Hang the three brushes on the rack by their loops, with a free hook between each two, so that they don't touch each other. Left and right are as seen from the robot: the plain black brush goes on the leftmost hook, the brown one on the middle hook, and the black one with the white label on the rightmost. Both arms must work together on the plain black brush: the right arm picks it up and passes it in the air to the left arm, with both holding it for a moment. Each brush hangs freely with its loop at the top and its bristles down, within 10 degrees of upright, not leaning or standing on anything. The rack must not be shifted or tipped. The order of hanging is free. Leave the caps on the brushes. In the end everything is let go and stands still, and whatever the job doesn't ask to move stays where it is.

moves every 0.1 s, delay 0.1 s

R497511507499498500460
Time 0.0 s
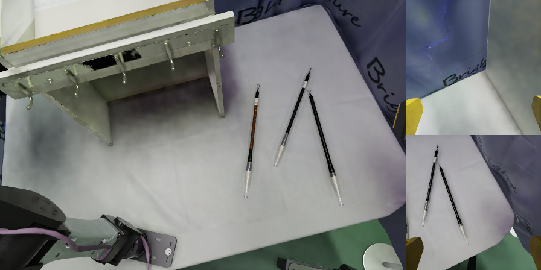C569 R574604288507587549598504479095 L384604331517556581598503478095

R494521514498496501460
R491532520497495501460
R489534526498494501477
R490533529499494500486
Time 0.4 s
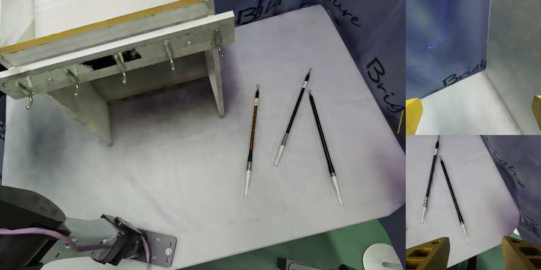C569 R572611290503589545598505483040 L384604331517556581598503478095

R491533530501494499500
R491533530502494499500
R490532529502494499500
R490532530502494499500
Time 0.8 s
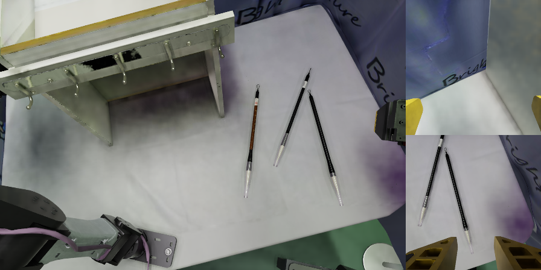C569 R568623296499591542599505490032 L384604331517556581598503478095

R489534530502494499500
R489534529502494499500
R489535528503494498500
R488535528503494498500
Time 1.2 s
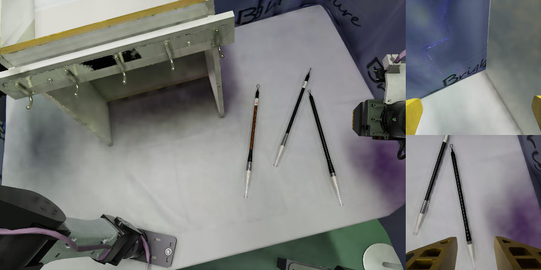C569 R564635303496592539600505497032 L384604331517556581598503478095

R488534527503494498500
R487535527504494498500
R487534526504494498500
R488532524504494498500
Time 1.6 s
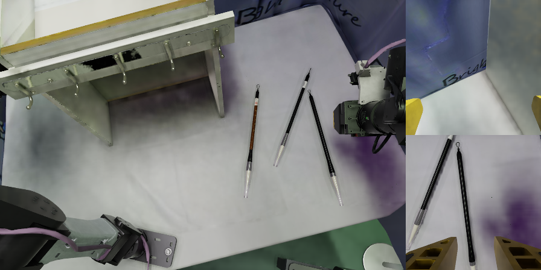C569 R560648309494592538600505503032 L384604331517556581598503478095

R491522521504496498500
R492518518504496498500
R493515515504496498500
R493516513503496499500
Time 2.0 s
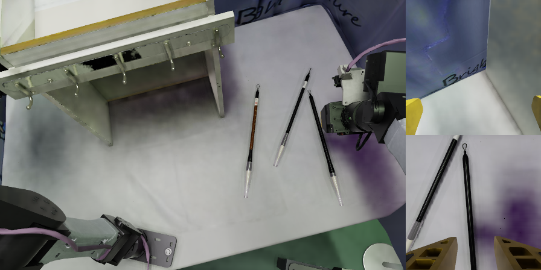C569 R557655313494592540600504507032 L384604331517556581598503478095

R493516510502497499500
R494514509502497499500
R494511508502497499500
R495510508502497499500
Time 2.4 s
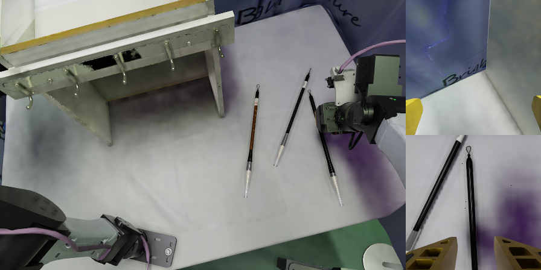C569 R556659315493591541600503509032 L384604331517556581598503478095

R495511507501497499500
R494512506501497499500
R494511504500497499500
R496508503500497499500
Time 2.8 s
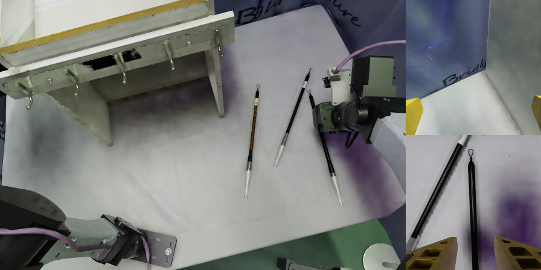C569 R555662317493591542599503510032 L384604331517556581598503478095

R497505503
R497504502
R497503502
R497504502
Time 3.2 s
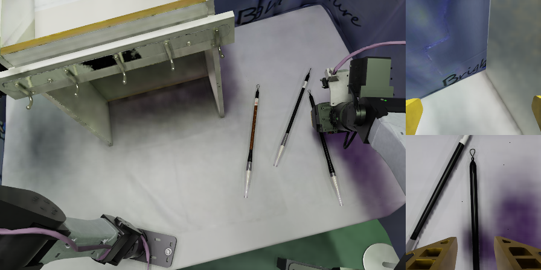C569 R555662317493591542599503511032 L384604331517556581598503478095

R497504502
R497504501
R497504501
R497504501
R497504501
R497504501
R498504501
R499503500
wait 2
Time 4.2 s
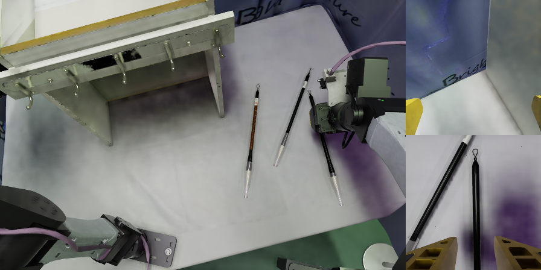C569 R554663318493591541599502513032 L384604331517556581598503478095

hold
R500503499498500499500
R500506498495500499500
R500507497494500499500
R501506496493500499500
R501502497493501499500
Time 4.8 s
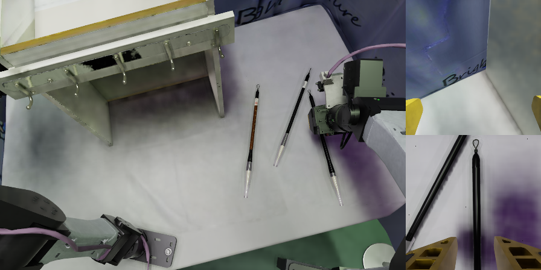C569 R554667317493593537599502513032 L384604331517556581598503478095

R501499500495501499500
R501500499494500499500
R501502497493501500500
R501502497493501500500
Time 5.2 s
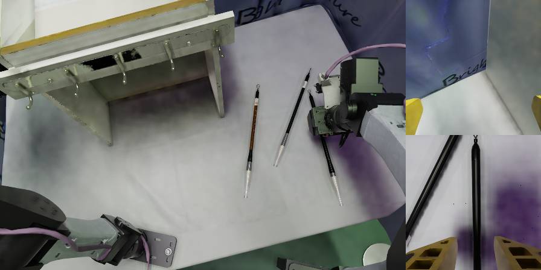C569 R554668316494594532599502513032 L384604331517556581598503478095

R501502496493501499500
R501502496492501499500
R500501497493501499500
R500502497493501500500
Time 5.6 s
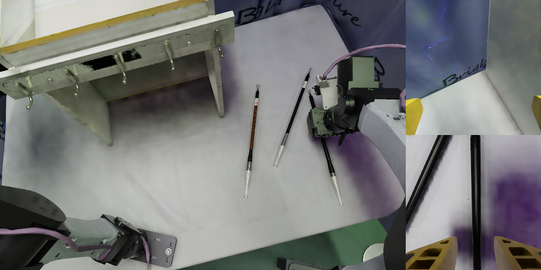C569 R554671315495596526599502513032 L384604331517556581598503478095

R501503495492501500500
R501502496493501500500
R501503496494501499500
R501503496495501499500
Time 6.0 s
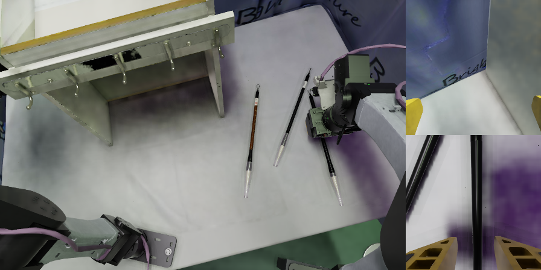C569 R554673314495598520599502513032 L384604331517556581598503478095

R500503497495501500500
R500504498496501500500
R500504499497501500500
R500502500
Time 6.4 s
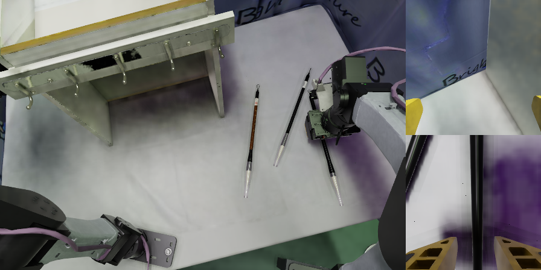C569 R554675313496598517599502513032 L384604331517556581598503478095

R500504501
R500505501
R500506501
R500508500
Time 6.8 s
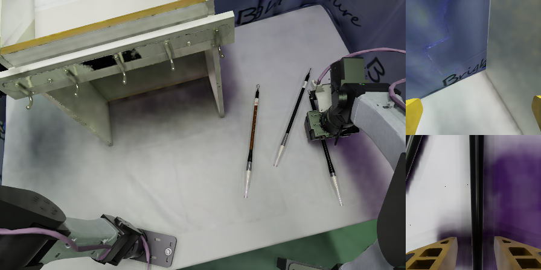C569 R554677314496599516599502513032 L384604331517556581598503478095

R500510499
R500500500500500500500
hold
R500499500
R500498499
hold
R500499499500500500468
R500498499500500500468
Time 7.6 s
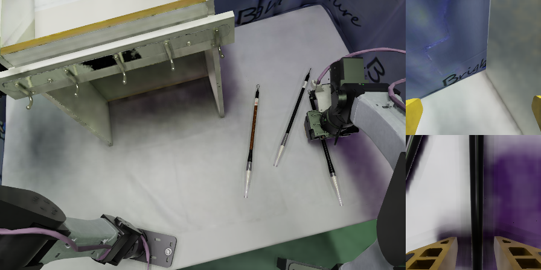C569 R555677314496599517599502513023 L384604331517556581598503478095

R500499499500500500487
R500499498499500500492
R500499498499500500492
R500499498499500500492
R500499498
R500499498
R500495497
R500491496
R500481494
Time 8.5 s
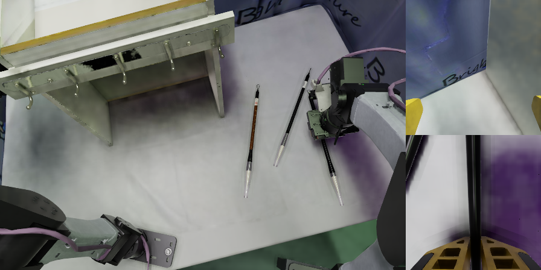C569 R555677314496599517599501513008 L384604331517556581598503478095

R500471492
R501461492
R501454493
R501462498503500500492
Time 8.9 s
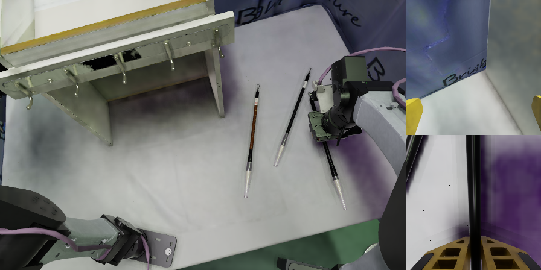C569 R554673311496599514599502513009 L384604331517556581598503478095

R502474497
R502485497
R502489498
R502488500
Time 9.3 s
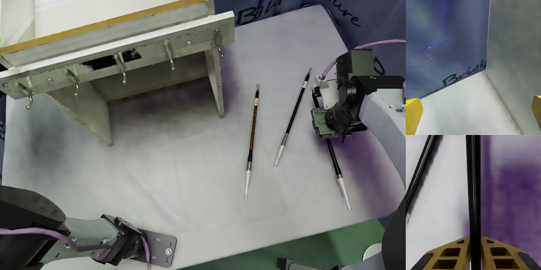C569 R554667311496599515599502513009 L384604331517556581598503478095

R502488501
R502488501
R502488501
R502488501
R502488502
R502488502
R502488502
R502488502
R502488502
R502488502
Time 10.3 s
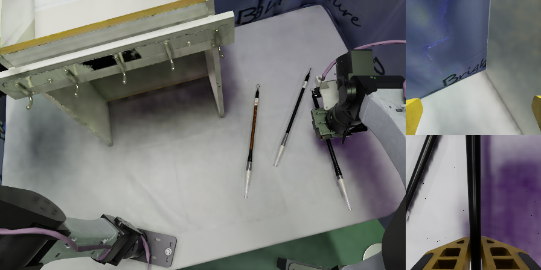C569 R554667310496599514599502514009 L384604331517556581598503478095

R502490502
R501494501
R501497500
hold
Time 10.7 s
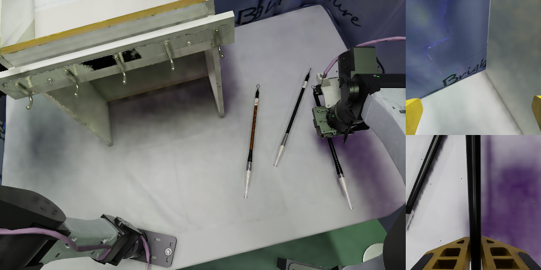C569 R554665311496599516599501514009 L384604331517556581598503478095

hold
R501498501
R501498501
R500498501
R500498501
R501498501
R494489503504500503492 L501502486501499499460
R487480504508499506492 L501505472501498498460
R480473505511497509492 L506505460503497496464
R476473505513496511492 L513497455506498497485
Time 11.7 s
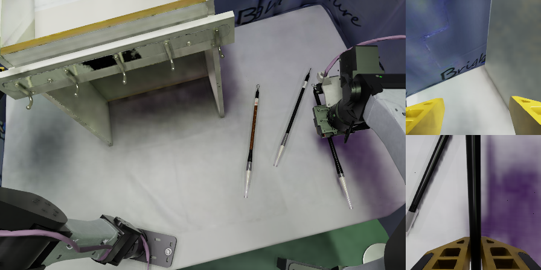C569 R554662311495598520599503514009 L383608326516558580598499482052

R472478504513495513492 L521493456509500497492
R476489502509496511492 L520491470508502499500
R475492501508495511492 L524494474509502498500
R474490502509495511492 L529496474511501497500
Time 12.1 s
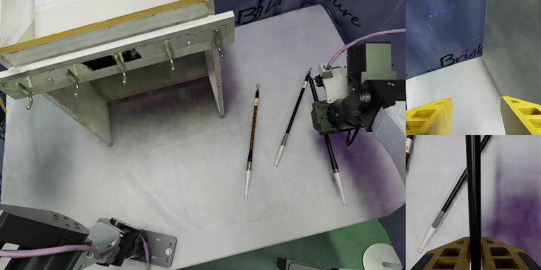C569 R548653312486594531598509518009 L386609313513554583599497487041

R470486502512494513492 L534499467512500496500
R475488502510495511492 L527493475511500498500
R475486503511495511492 L532491483512502498500
R475486503511495512492 L538494487513503497500
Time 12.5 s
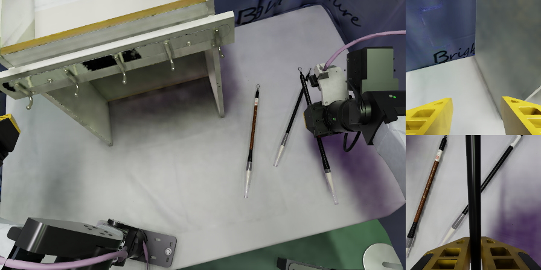C569 R543649311476589539596515524009 L393610304511548587599495490041

R471485501512494513492 L545498484514502496500
R476487502510495512492 L536494488513502498500
R476486503511494512492 L537492493513504498500
R475486503511494513492 L540494497513507497500
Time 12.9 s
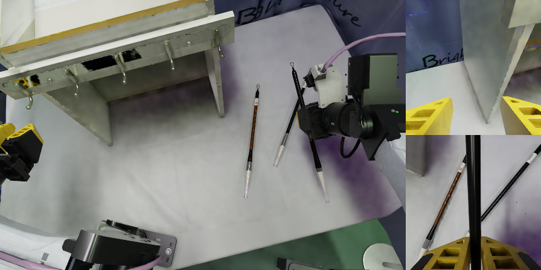C569 R537644311467583546593520531009 L404611299512539591599495490041

R473484501512493513492 L548497497513508496500
R476486501510494512492 L539494499511506498500
R477484502511494512492 L540491500510509498500
R476485501512494513492 L541490502509512497500
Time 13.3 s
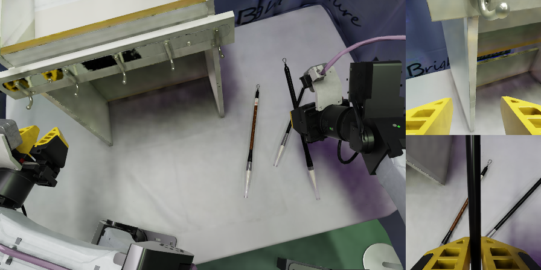C569 R532639310458575551589525537009 L416612298516531594599496485041

R474484500513492514492 L545493502509514495500
R478486501511493512492 L536494501508511496500
R477483502512493512492 L536491499508512496500
R476482500513492513492 L538489498507514496500
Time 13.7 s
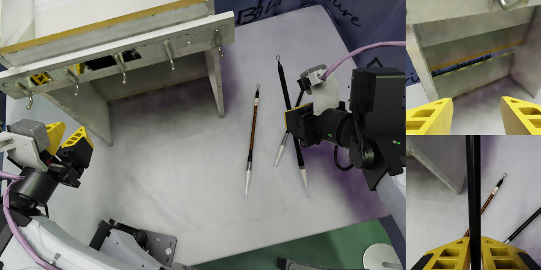C569 R528636309449566555585529544009 L429612298527526593596496473041

R474482497513491514492 L543489497507517496500
R473478495516489516492 L546488495507519496500
R471474494518488517492 L545488494507521496500
R475479495515490514492 L533489495506516497500
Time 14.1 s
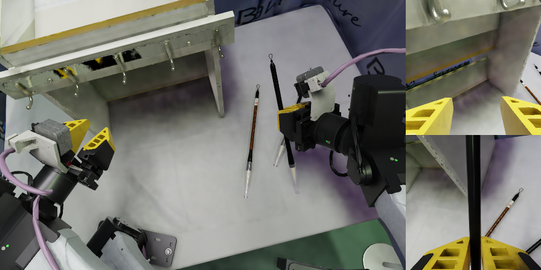C569 R522632307439554558579532553009 L442610297544521587590495456041

R475476493517488515492 L532489494506517497500
R474474491519487516492 L533488493506519497500
R473474485520484517492 L539487491506524497500
R472471482522482518492 L539485490506525497500
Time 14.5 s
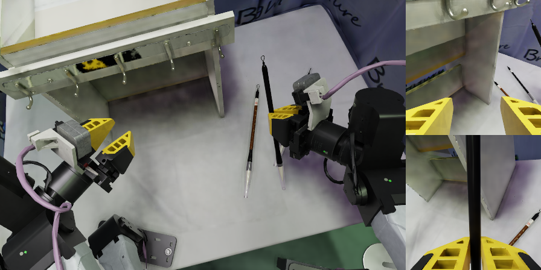C569 R517627304428538559569533564009 L454609295562516577578494438041

R472469480523480517492 L536484491507525497500
R473469477524480515492 L535485490507524497500
R474469473525479514492 L535484490508524496500
R475470470525478512492 L534483490507524496500
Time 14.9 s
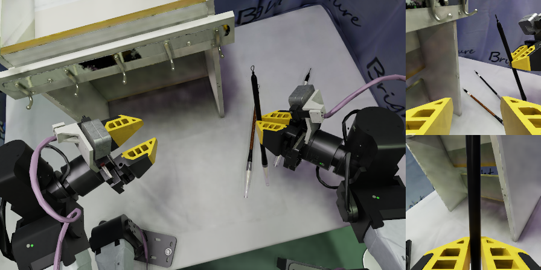C569 R510622299416517551554529579009 L466607292582511556557493418041

R477473468525478511492 L534483490507524496500
R479475465525478509492 L533483491507523496500
R483482468522481507492 L531486491507521496500
R487488474517484505492 L527487491507517496500
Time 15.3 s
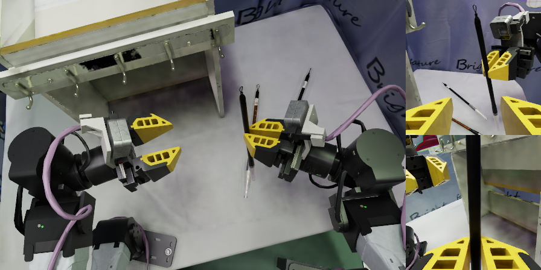C569 R504616291407498536535515592009 L478605287595506530531493405041

R491493479513488504492 L522486493507513496500
R494497485509492503492 L513488497506507497500
R495500487506493502492 L510489498506505497500
R495501490505494502492 L509491497505505497500
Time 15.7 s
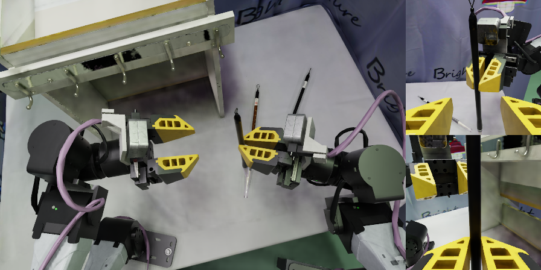C569 R501612286404491525525503597009 L485603284599503514514495401041

R496503491503495501492 L510493496504505497500
R496505491502496501492 L510494497504505498500
R497505492501496501492 L507494498503503498500
R497506494500497501492 L507494498503502498500
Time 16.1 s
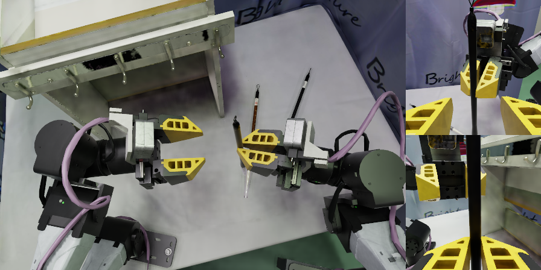C569 R501611284403489521522499598009 L488602283600501506506496400041

R498506495 L507494498503502498500
R498507496 L507495498503503498500
R498508497 L505496500503501498500
R498508497 L502497502503499498500
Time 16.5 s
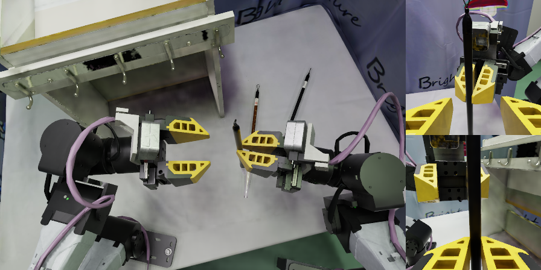C569 R500611284403489520521498598009 L491602281600500501501496400041

R498508497 L501496501503499498500
R498508497 L500496502503498499500
R498508497 L500496502502498499500
R498508497 L500496502
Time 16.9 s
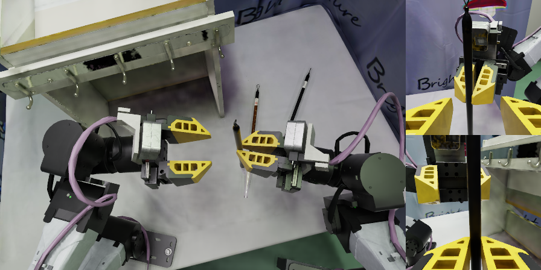C569 R500611284403489520521497598009 L491602281600499501501497400041

R498508497 L500496502
R498508497 L500496502
R498507498 L500496502
R499504499 L500496502
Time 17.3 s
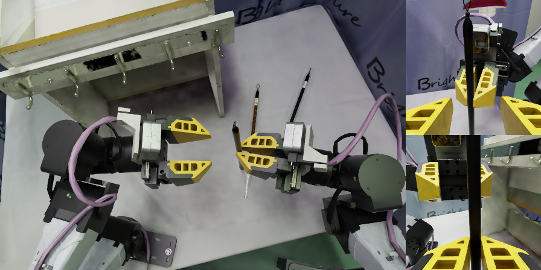C569 R500612283403489520520499598009 L491602281600499501501497400041

L500496501
L500496500
L500496500
L500496499
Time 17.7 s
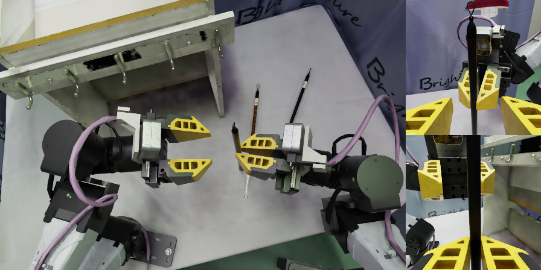C569 R500612283403489519519499598009 L491602282600499502502497400041

L500497499
L500497499
L500496499
L500497499
L500497499
L500497499
L500497499
L500497499
L500497499
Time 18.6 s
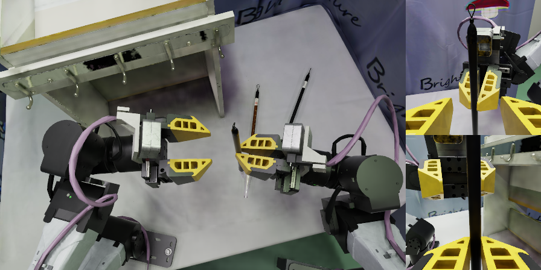C569 R500613283403489519519499598009 L491602282600499503502497400041

L500497499
L500498499
L500498499
L506495500
L511492501
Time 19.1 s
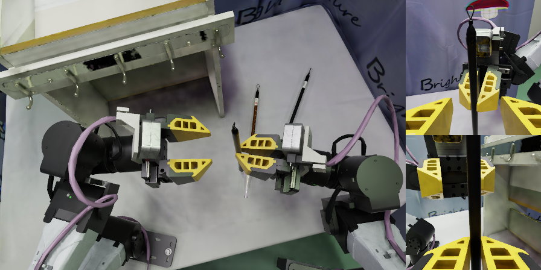C569 R500613283403489519519499598009 L491601282600499502502498400041

L515489503
L516488507
L511493508
L510496508500497501500
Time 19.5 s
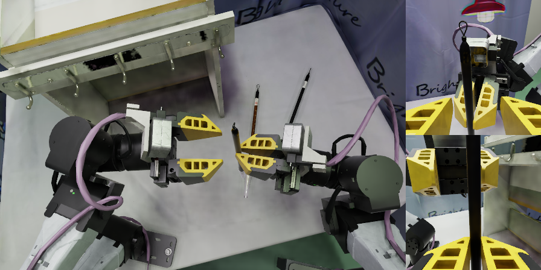C569 R500613283403489519519499598009 L496598281600498500500498400041

L510497507
L511497505
L508497505
L507498505
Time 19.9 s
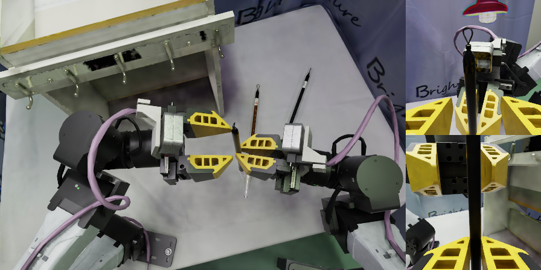C569 R500613283403489519519499598009 L499598282600498501501497400041

L508498504
L508497503
L507497503
L506497504
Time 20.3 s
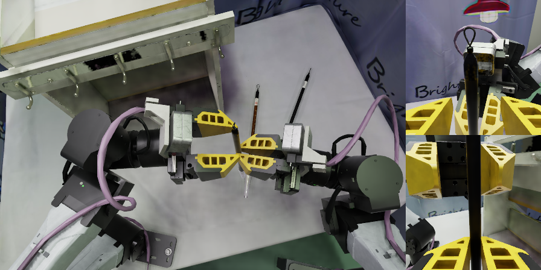C569 R500613283403489519519499598009 L502598282600499501501497400041

L504497503
L502497503
L501496502
L500496501
